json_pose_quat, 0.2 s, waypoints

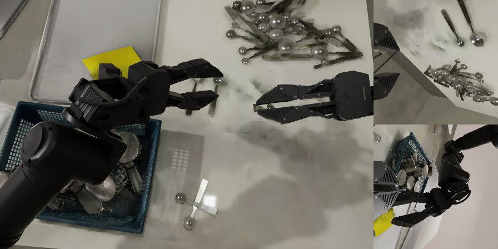R 392 -84 222, -12 97 -22, 95 18 26, 11. L 447 11 190, 36 -79 -50, 69 -13 71, 38. Camera 154 39 782, 33 3 -95, 8 -100 0
{"right": {"position": [0.392, -0.084, 0.222], "rotation": [0.408, -0.436, -0.649, -0.472], "gripper": 0.011}, "left": {"position": [0.447, 0.011, 0.190], "rotation": [0.499, 0.749, 0.432, -0.046], "gripper": 0.038}}

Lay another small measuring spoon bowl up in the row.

{"right": {"position": [0.420, -0.069, 0.260], "rotation": [0.450, -0.320, -0.654, -0.517], "gripper": 0.000}, "left": {"position": [0.438, -0.012, 0.217], "rotation": [0.562, 0.646, 0.503, -0.118]}}
